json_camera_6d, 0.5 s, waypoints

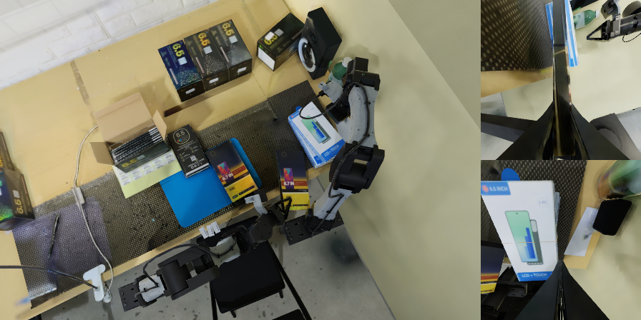R 329 -151 1069, 1 23 97, 81 -56 13, 0. L 158 141 1068, 68 -59 43, 35 -25 -90, 18. Camera 1139, -1 -25 -97
{"right": {"position": [0.329, -0.151, 1.069], "rotation": [-0.580, -0.791, 0.195, 0.815, -0.565, 0.131], "gripper": 0.000}, "left": {"position": [0.158, 0.141, 1.068], "rotation": [-0.639, -0.768, -0.039, 0.351, -0.246, -0.903], "gripper": 0.018}}

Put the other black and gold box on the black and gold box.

{"right": {"position": [0.335, -0.158, 1.073], "rotation": [-0.584, -0.791, 0.185, 0.812, -0.572, 0.116], "gripper": 0.000}, "left": {"position": [0.156, 0.145, 1.073], "rotation": [-0.643, -0.765, -0.037, 0.362, -0.262, -0.895], "gripper": 0.014}}
